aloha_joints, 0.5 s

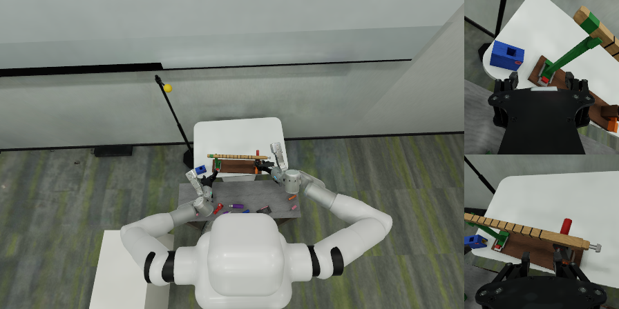R joints 42 59 -71 -114 96 18 -32, 443 -129 242, 60 38 -70, 27 -92 -28, 29. L joints -27 40 83 -93 -90 -35 45, 434 149 115, 79 -5 -60, 31 -83 47, 70. Camera 37 14 1368, 38 0 -93, -4 -100 -2
[-0.478, 0.696, 1.453, -1.623, -1.572, -0.614, 0.778, 0.99, 0.735, 1.026, -1.243, -1.986, 1.670, 0.307, -0.556, 0.41]

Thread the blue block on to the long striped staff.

[-0.552, 0.683, 1.487, -1.561, -1.558, -0.468, 0.895, 1.00, 0.735, 1.026, -1.243, -1.986, 1.670, 0.307, -0.557, 0.41]
